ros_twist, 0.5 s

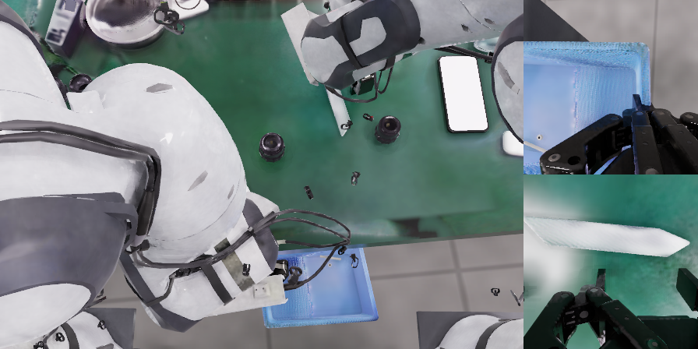R 504 -135 19, 1 -5 -100, 94 35 0, 69. L 106 19 -57, -34 -27 -90, -17 96 -22, 3. Camera 4 -6 863, 34 3 -94, 1 -100 -3

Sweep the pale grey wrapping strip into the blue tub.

right_twist: {linear: {x: 0.000, y: 0.000, z: -0.021}, angular: {x: 0.00, y: 0.00, z: 0.00}}
right_gripper: {position: 0.069}
left_twist: {linear: {x: 0.001, y: -0.016, z: 0.000}, angular: {x: 0.00, y: 0.00, z: 0.00}}
left_gripper: {position: 0.000}
